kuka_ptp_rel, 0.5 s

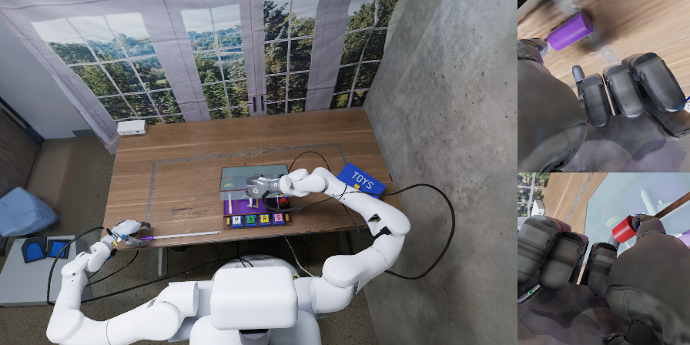R joints 5 -59 -66 -123 -75 45 11, 490 -3 204, 69 4 -72, 5 -100 0, 24, tips -43 -150 240, -41 -183 241, -15 -141 140, 8 -146 132, 23 -149 128. L joints 116 69 -31 -78 16 -42 3, 319 499 46, 2 -21 -98, 100 10 0, 40, tips -65 136 233, -65 186 233, -27 144 136, -6 144 133, 13 147 129. Camera -112 -8 1353, 51 0 -86, 0 -100 0

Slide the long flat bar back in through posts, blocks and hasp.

R: PTP_REL {A1 -9.00, A2 -4.25, A3 -3.07, A4 -6.21, A5 -10.80, A6 -8.01, A7 -1.53}
R: GRIP(16.5)
L: GRIP(39.4)
